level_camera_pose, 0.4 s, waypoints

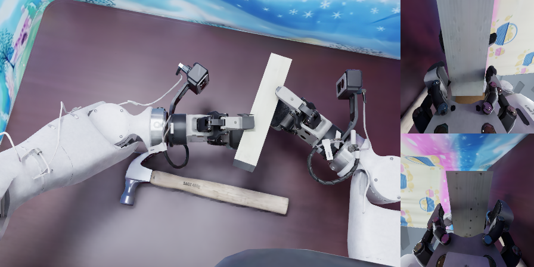R 132 852 319, -77 -3 64, 3 100 9, 111. L 88 860 263, 100 -3 1, -3 -100 -8, 85. Camera 1025, 0 96 28, 100 0 0
R533713330423497564503600509111 L522715316600497501497400492085

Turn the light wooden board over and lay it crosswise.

R536713327423498564503600508112 L522715316600497502497400493044
